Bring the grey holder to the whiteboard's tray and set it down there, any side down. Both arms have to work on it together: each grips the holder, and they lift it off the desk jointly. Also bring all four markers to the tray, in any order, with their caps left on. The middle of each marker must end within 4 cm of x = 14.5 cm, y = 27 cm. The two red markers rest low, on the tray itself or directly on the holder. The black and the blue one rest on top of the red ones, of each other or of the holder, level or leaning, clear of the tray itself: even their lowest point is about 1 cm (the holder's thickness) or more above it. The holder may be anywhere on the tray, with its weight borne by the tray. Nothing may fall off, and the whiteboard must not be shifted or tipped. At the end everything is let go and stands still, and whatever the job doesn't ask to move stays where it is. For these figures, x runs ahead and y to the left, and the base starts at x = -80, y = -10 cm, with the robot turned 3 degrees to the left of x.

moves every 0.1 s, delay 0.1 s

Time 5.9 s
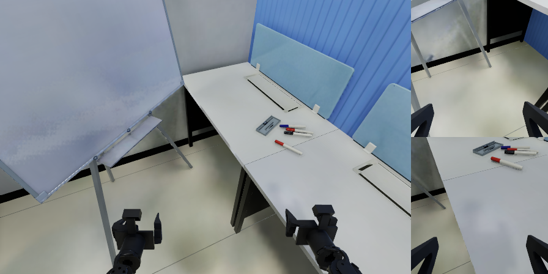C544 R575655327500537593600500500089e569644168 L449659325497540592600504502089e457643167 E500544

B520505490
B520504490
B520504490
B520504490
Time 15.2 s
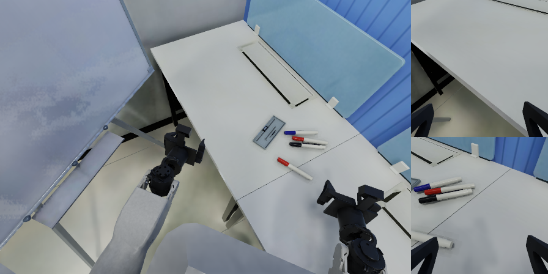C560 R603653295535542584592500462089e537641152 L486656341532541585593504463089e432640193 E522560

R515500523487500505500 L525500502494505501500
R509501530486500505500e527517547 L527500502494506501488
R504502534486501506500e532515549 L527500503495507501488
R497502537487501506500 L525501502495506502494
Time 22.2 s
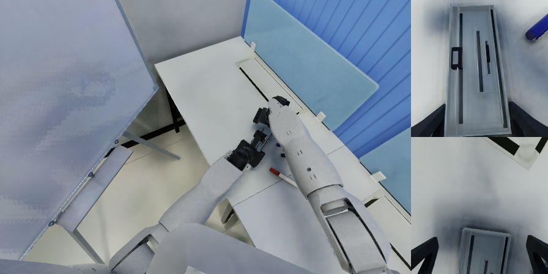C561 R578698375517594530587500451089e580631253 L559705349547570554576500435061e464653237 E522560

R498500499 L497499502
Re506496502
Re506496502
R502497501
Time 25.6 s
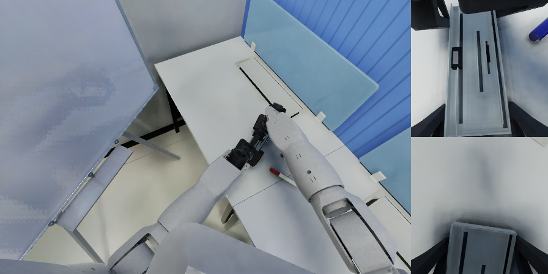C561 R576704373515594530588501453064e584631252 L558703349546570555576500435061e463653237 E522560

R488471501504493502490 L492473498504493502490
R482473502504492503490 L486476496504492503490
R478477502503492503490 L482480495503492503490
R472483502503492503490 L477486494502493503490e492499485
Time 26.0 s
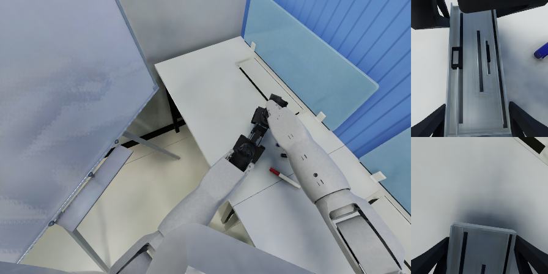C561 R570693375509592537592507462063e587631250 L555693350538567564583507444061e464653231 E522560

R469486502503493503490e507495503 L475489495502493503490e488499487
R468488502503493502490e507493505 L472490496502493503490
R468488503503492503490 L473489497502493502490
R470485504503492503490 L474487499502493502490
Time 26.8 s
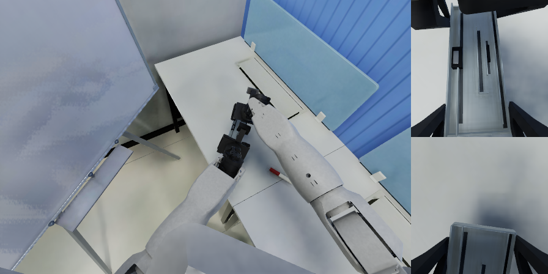C561 R543684377493589544597517482063e586630252 L534685349518565574591517463060e460653221 E522560

R481488504502495501490 L483491500502496502490
R493492503502497501520 L492494499
R499497500501499500520 L498497499
R502500499500500499518
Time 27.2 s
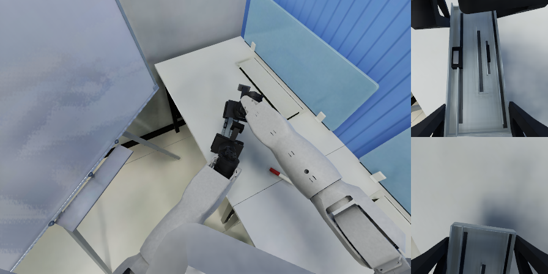C561 R536681378488588546597520487071e587627255 L527682350512563577593521469060e458653219 E522560

L502499498
L502498499
R499500498 L503498499
L502499499
R501494502 L499499491
R502488506 L496500483
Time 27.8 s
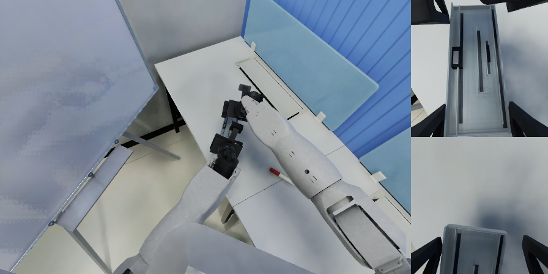C561 R537681378489588546597519487081e588627255 L527683350511563576593521469060e458653219 E522560

R510484501501501500500e516490503 L487500477e478495483
R518479496502503499500e525491497 L480499476499501500490e471494481
R529484487504505498500 L475496483500502500490
R535492482505506497500 L475495489500502500490
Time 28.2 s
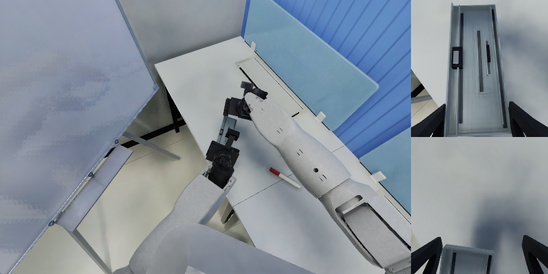C561 R540674377490587548597519486081e593626254 L522683341512564576593520468060e451651213 E522560

R532499475504506498500 L475494493499502500490
R529505469502506498500 L476493494
R527504470502506498500e527504470 L477493493499502500490
R528499474504506498500e527502472 L477494492
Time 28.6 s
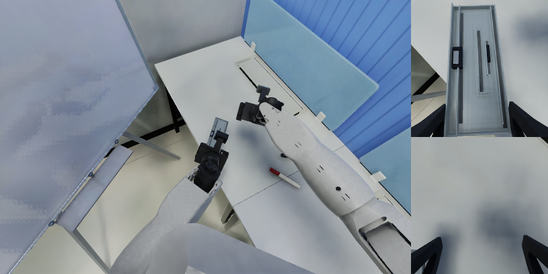C561 R552673369498585553596516478081e603628244 L512681339513565575592520466060e442649209 E522560

R530498474504506498500 L475495491498502500490
R531496475504506498500 L475495492
R530498474503505498500 L476494492499502500490
R529500473503505498500 L477494492499502500490e470489496
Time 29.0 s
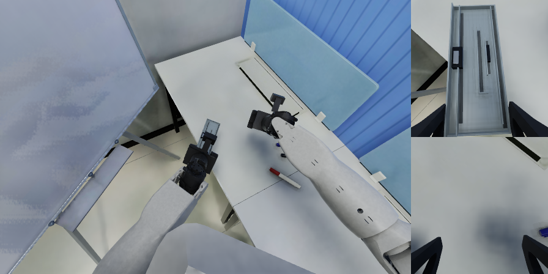C561 R563671360504581558595515472081e612629233 L503679336514566574591520464060e433647206 E522560

R529502472503506498500 L477495491498502499490e469488497
R529501473503506498500e513505465 L476495492
R529499473504505497500e511504465 L475495492500502501490
R528501472503505497500 L478496490
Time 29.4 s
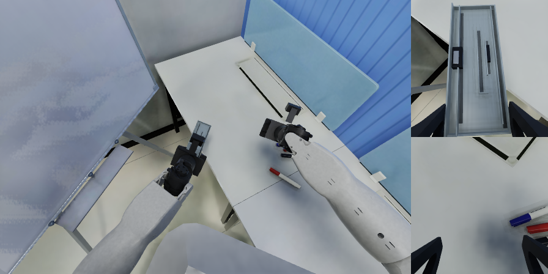C561 R575670351512578562593514465081e619630221 L493678333515567572591519463060e423643204 E522560

R526503471502505497500 L478496489499502500490
R529502473503505497500 L476495490
R530498475504505497500 L478495490499502499490e470481494
R531499473503505497500e508499465 L478496489e469480495
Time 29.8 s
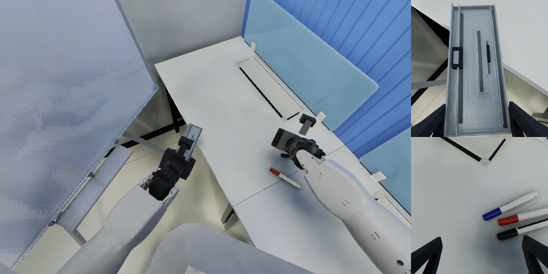C561 R585670340519574564591512460081e624630209 L484677330516568571590519461060e414638201 E522560

R530500473503505497500e505501464 L476497490500502501490
R526503471503505497500 L476496490
R522506470502504497500 L478497488
R528502473502504496500 L478498487500502500490
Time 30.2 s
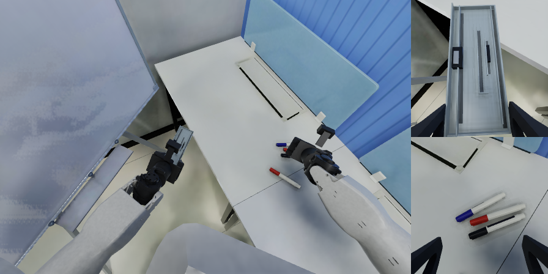C561 R597670331527570566588510454081e627629197 L474676326517569571589520460060e404631198 E522560

R531499475503504496500e506494467 L478499487e475476491
R531498475503504496500e503495465 L477498487
R528502472503504496500 L477498487500501501490
R522508469501503497500 L478498486
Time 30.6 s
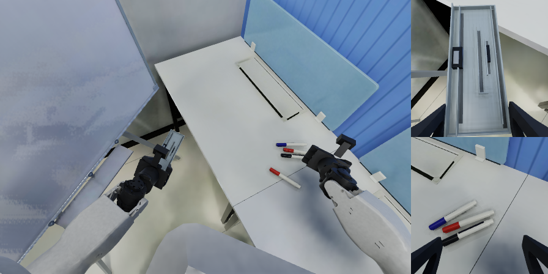C561 R610668323536564568586507449081e631626185 L464676322517569571589521459060e396623193 E522560

R527504471502503496500 L479500485500502501490
R530500474503504495500e502492468 L478499486
R530499474503504495500e498494467 L477499486
R528502473502504496500 L478499486e497481480
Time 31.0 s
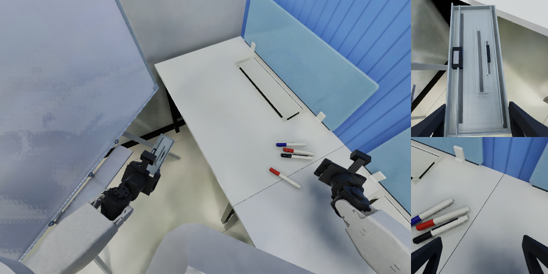C561 R621668313543558569583504445081e634622174 L455676317517568571588522458060e391615188 E522560

R520509469501503497500 L478500486500501501490e502483477
R525505473502503496500 L479500487
R519499484502502497500e496496480 L488500490
R515499486501501498500e492500481 L490499491
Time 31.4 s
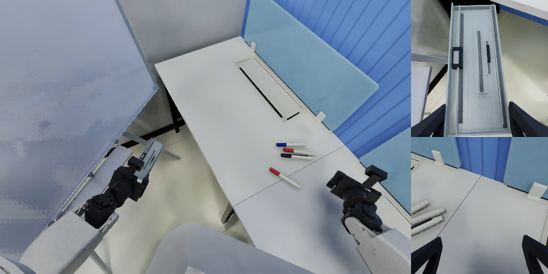C561 R630670302549554568581501441081e634618164 L446677313516569571587523457060e391609181 E522560

R510501487501502499500 L490498494e518500479
R504507485500501500500 L489497495501501500490e527505475
R507504487500501499500 L491500493
R508500492e492502489 L495500495
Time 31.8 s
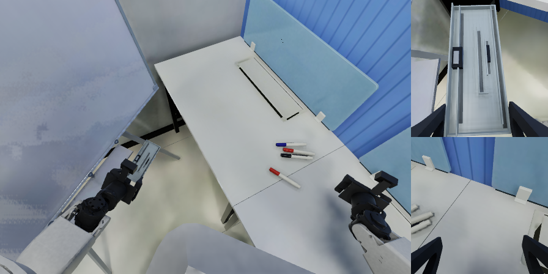C561 R635671298551552568580501440081e633618159 L442676311517569571587524456060e395608175 E522560

R507498495501501499500e488506489 L497499498e517504489
R503501494 L495497499e520506488
R496508491499500501500 L495499497
R503503493 L497500497
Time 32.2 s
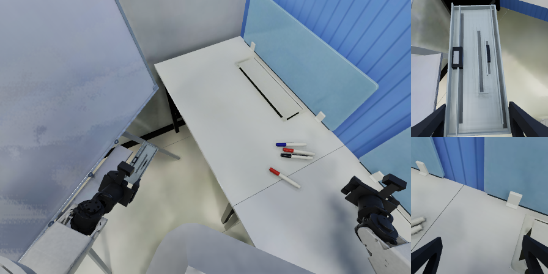C561 R638669297553550568579500439081e631618156 L440676309517569571587524456060e401610170 E522560

R505499495501501499500e489506491 L495498499501500500490e517504491
R506498496e486508490 L495497499e522507489
R499503495 L497499498
R491508496 L502499500
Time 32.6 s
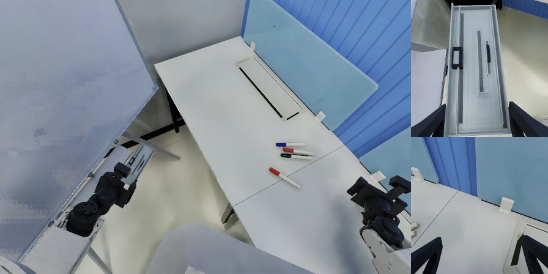C561 R642668295555547569578499438081e629619154 L437676308516569571587525457060e406611167 E522560

R497502498 L502498502
L502497502
L502497502
L502498501
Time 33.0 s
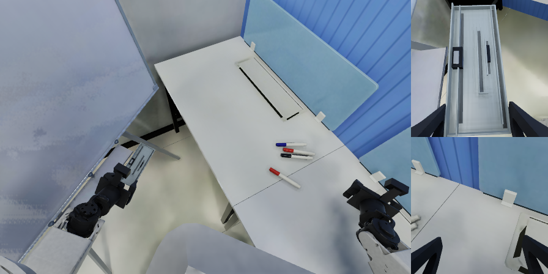C561 R640670294554549568579499438081e628620153 L438676308516568571587524457060e408612166 E522560

L501498501
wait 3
L493499503
L485500506
L475500511501501500490e509509503
L467500514e513513505
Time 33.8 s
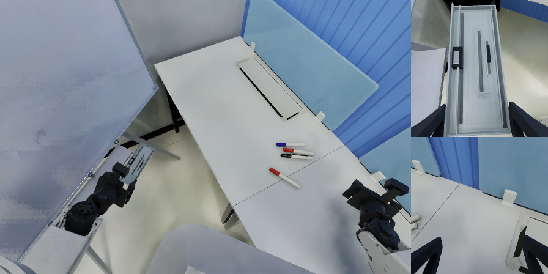C561 R640670294554549568579499438081e628620153 L435677310518568571586523455060e407612167 E522560

L466500516
L471502512
L481500509e512513506
L482500508e520516505
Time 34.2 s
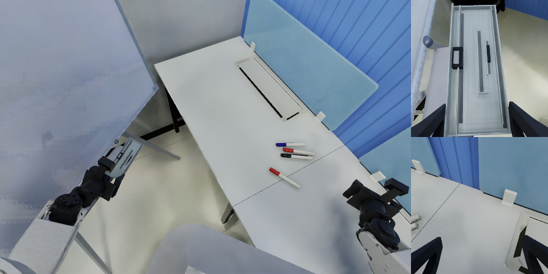C561 R640670294554549568579499438081e628620153 L424678315518568571586524455060e409617170 E522560

L486503508
L491505505
L490506503e515512505
L492505504e521515504
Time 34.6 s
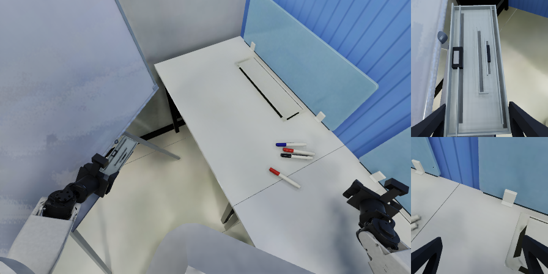C561 R640670294554549568579499438081e628620153 L418679318518568571586524455060e414621172 E522560

L493504505
L498503502
L497504500e516508502
L497505500e521511503
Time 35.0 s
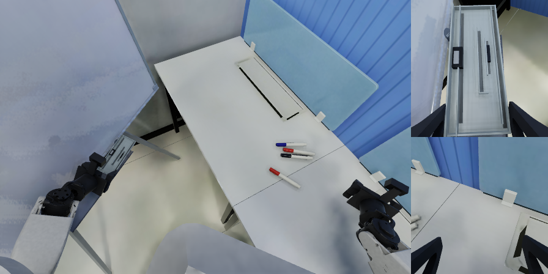C561 R640670294554549568579499438081e628620153 L416680319518567572586524456060e419625173 E522560

L496506502
L498504501
L497502500
L497503499e514506502
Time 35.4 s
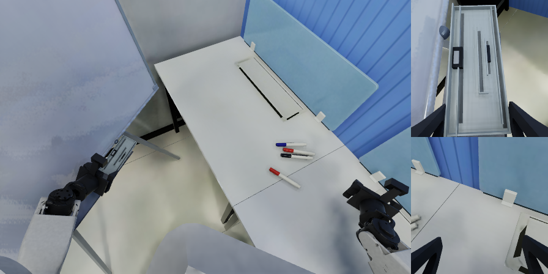C561 R640670294554549568579499438081e628620153 L416682320519567572587524456060e424629175 E522560

L497503499500500501514e514506502
L496502500500499501508
L498501499499499500506
L498501497
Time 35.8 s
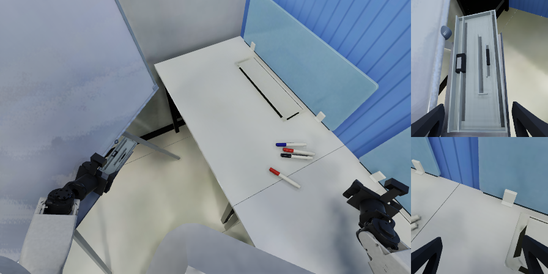C561 R640670294554549568579499438081e628620153 L416682320519566572586524455067e427630175 E522560

L498500498
L499500498
hold
hold
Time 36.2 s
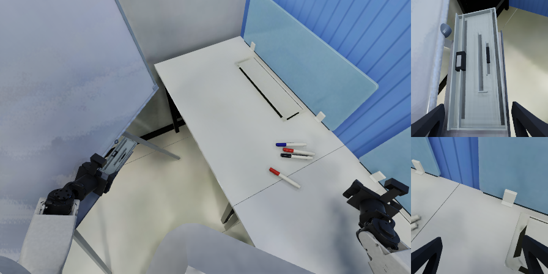C561 R640670294554549568579499438081e628620153 L415683320519567572586524455067e427630175 E522560

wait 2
L502491499
L503484498
L512476495
L518474491e517496487
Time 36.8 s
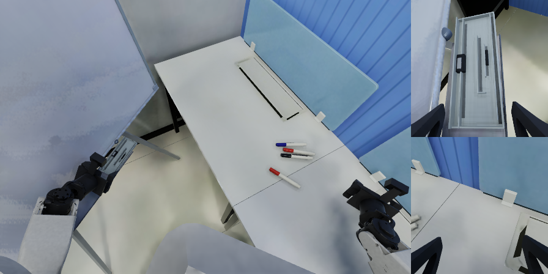C561 R640670294554549568579499438081e628620153 L416679319518567572586524455067e427629174 E522560

L527481487e524496484
L531491484
L534495487
L535495489
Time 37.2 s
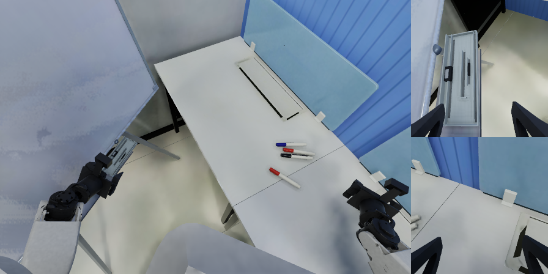C561 R640670294554549568579499438081e628620153 L424673316518567572586525455067e432628170 E522560

L535494496500500499476
L535495500500500499476
L534496506499500499488
L534495511e497505509
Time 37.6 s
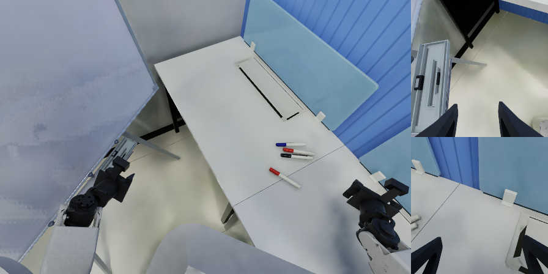C561 R640670294554549568579499438081e628620153 L439673312519569570586523454041e438627166 E522560

L534494517500501499500e492509515
L533495519
L531495521500502499500
L531496521
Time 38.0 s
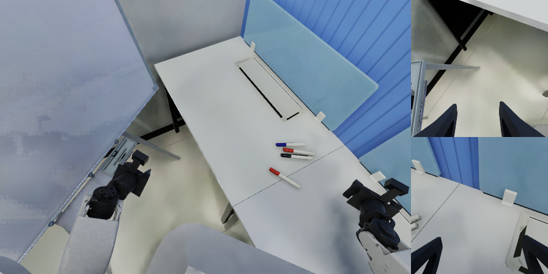C561 R640670294554549568579499438081e628620153 L453673317520570569586522453042e438631171 E522560

L534497519499502499500e498514523
L531498519e496514525
L531497519499503500500
L532497519499503499500
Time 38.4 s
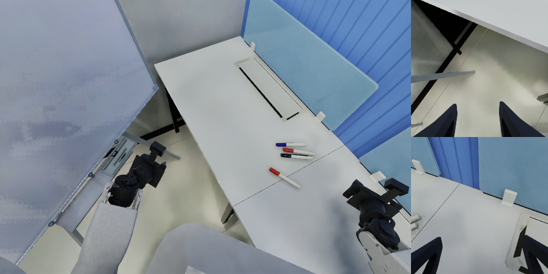C561 R640670294554549568579499438081e628620153 L466673324522571567585520451042e439637179 E522560

L533498518499504499500
L533498517500504499500
L534499515500505499500
L534500514499505499500
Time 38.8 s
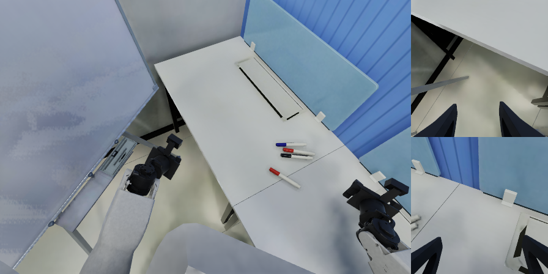C561 R640670294554549568579499438081e628620153 L478673329526572565583518447042e440642188 E522560

L535500512499506500500
L534499513499507500500
L535500511499508499500e510509523
L534501511499508500500e512508522
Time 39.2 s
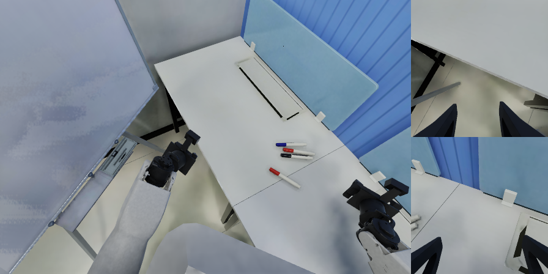C561 R640670294554549568579499438081e628620153 L492674333532573560577517439042e442645197 E522560

L535501509499508499500
L539501506499509498500
L536502506499509499500
L535503506499510500500
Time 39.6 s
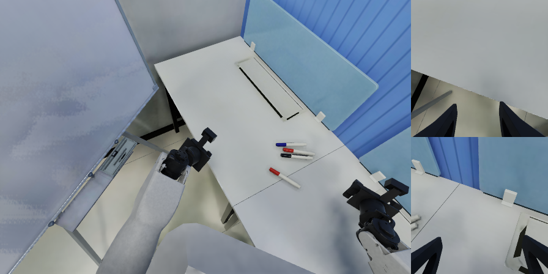C561 R640670294554549568579499438081e628620153 L507676335539574555570515430042e445649205 E522560

L535502505499511500500e510505522
L534502505499512500500e512505521
L536503503499512499500
L539503500499513499500
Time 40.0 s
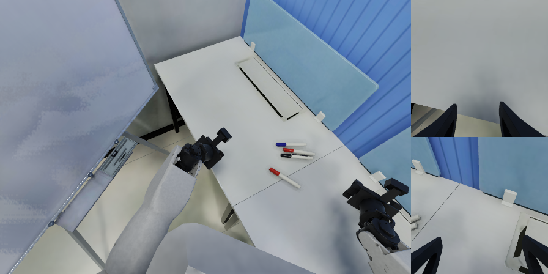C561 R640670294554549568579499438081e628620153 L519678335546575546559513420042e447651213 E522560

L537503499500514499500
L533503501500515500500e507502524
L533504500500515500500e510502523
L535504499500515499500
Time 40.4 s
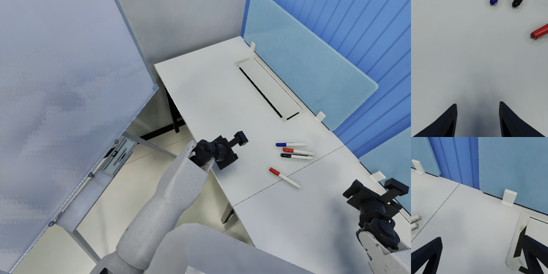C561 R640670294554549568579499438081e628620153 L532681334555576536543511411042e448652221 E522560

L539504495499516498500
L536505495499516499500
L531505497500516500500
L532504495500517500500
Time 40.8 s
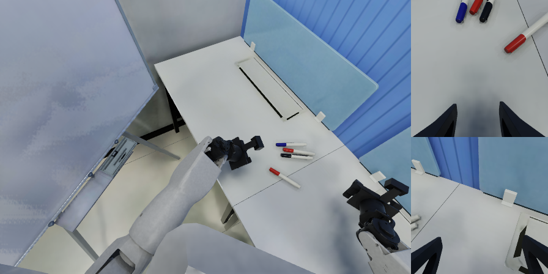C561 R640670294554549568579499438081e628620153 L547684331561576522524509403042e451653230 E522560

L533504493499517499500e511499527
L532504493499517499500e513498527
L532505493500517499500
L533505492500517499500
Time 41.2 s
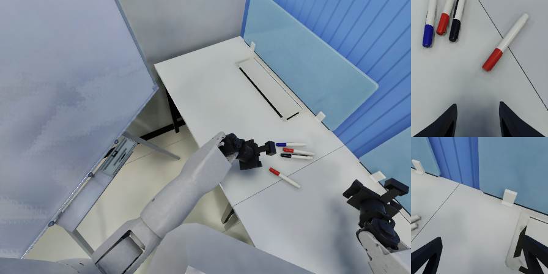C561 R640670294554549568579499438081e628620153 L561688326565576504497507400042e454653242 E522560

L532504492499517499500
L529503494499515499500
L520500498500510499500
L518499497500508499500
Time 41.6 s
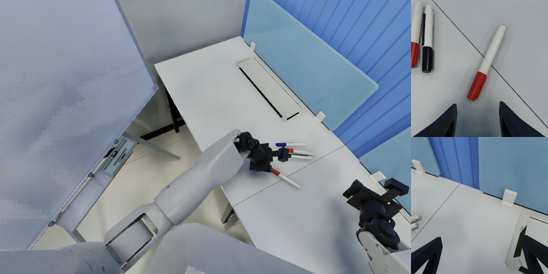C561 R640670294554549568579499438081e628620153 L571691322565576489476506403042e459652251 E522560

L517500495500509499500
L517502493499509500500
L516499496499507499500
L512496499500505499500
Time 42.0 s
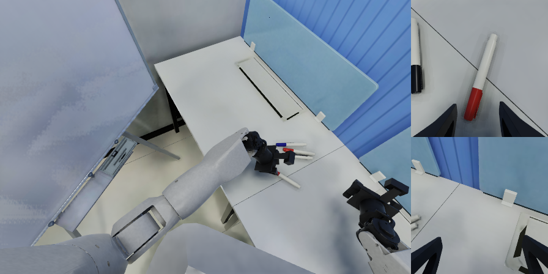C561 R640670294554549568579499438081e628620153 L577693320563576482466506406042e463651256 E522560

L509497499500504499500
L508499497500504499500
L509500496499505499500
L510499496499505499500
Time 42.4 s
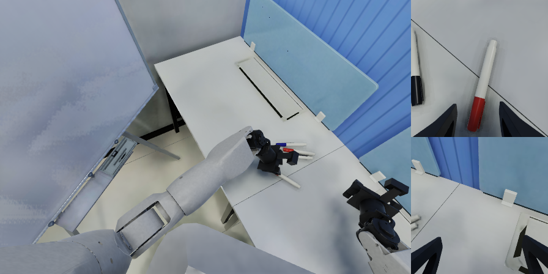C561 R640670294554549568579499438081e628620153 L579693319562575478461506408042e465650258 E522560

L511497497500504499500
L508496499500503499500
L505497498
L503497499
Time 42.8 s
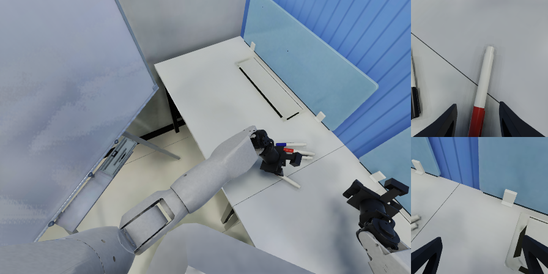C561 R640670294554549568579499438081e628620153 L582693319561575475457505410042e467649260 E522560

L502497499
L502497499
L502497499
L502498499
L501498500
L501498499
hold
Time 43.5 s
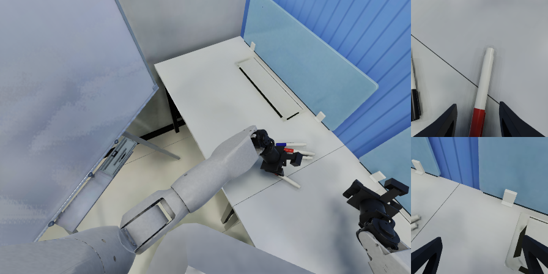C561 R640670294554549568579499438081e628620153 L583693318561575475456505410042e468649260 E522560

hold
L503504498
L505510496
L508515494
L509516494
L506511495
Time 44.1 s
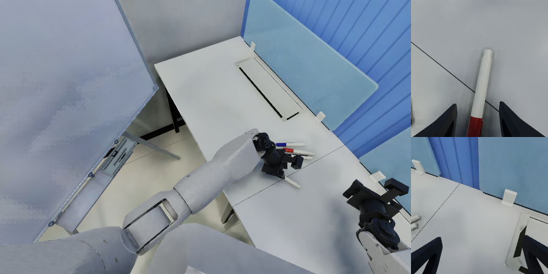C561 R640670294554549568579499438081e628620153 L584696317561574474456505410042e469649260 E522560

L505509497
L504509499
L504509498
L502505499
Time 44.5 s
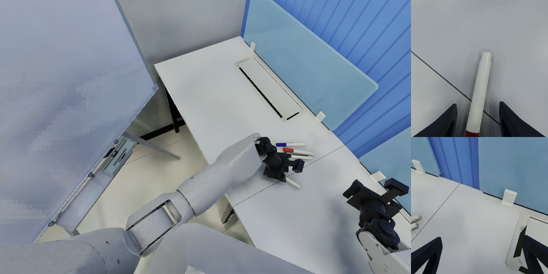C561 R640670294554549568579499438081e628620153 L587701315562574473456504410042e471649259 E522560

L502504500
L503506500
L503507500
L503504499
